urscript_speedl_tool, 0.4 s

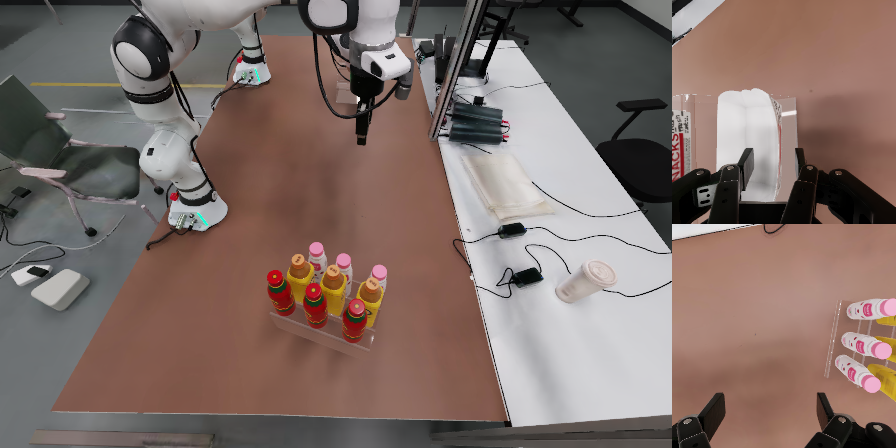R 72 465 631, 4 100 -1, -19 0 -98, 85. L 141 785 1462, 27 81 53, -14 57 -81, 40. Camera 930, 0 80 59, 100 0 0

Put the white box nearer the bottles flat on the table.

speedl(in_tool([0.000, 0.000, 0.000, 0.00, 0.00, 0.00]), a=5) # right
rq_move(2) # right
speedl(in_tool([-0.002, 0.005, 0.035, 0.00, 0.00, 0.00]), a=5) # left
rq_move(135) # left
